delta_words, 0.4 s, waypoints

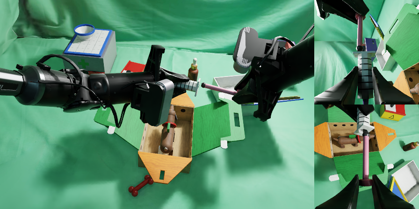R 179 353 410, -41 83 38, 31 -26 91, 18. L 61 362 443, 88 23 42, -13 96 -26, 20. Camera 575, 2 69 72, 100 -4 0

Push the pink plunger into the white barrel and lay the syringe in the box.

R left 5 down 5 near 1 tipnear 2 ccw 1 close 18 L close 20
